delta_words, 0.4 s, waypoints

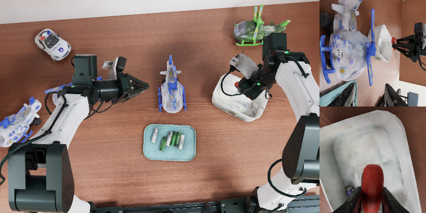R 273 804 338, -18 97 14, 71 3 71, 19. L -55 744 317, 86 44 26, 46 -89 0, 27. Camera 900, 0 95 32, 100 0 0

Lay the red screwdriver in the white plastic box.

R left 13 down 1 away 17 tipaway 1 cw 3 close 5 L up 1 tipright 1 open 1
